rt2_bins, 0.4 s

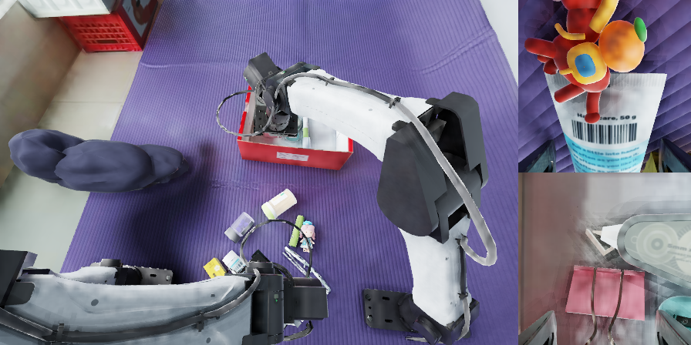R 413 6 39, 30 9 -95, 4 -100 -8, 63. L 34 38 17, 11 14 -98, -77 63 1, 66. Camera 56 -5 560, 40 7 -92, 9 -100 -4

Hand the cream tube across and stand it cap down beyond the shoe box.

0 128 128 129 129 128 128 90 129 129 128 128 126 127 245
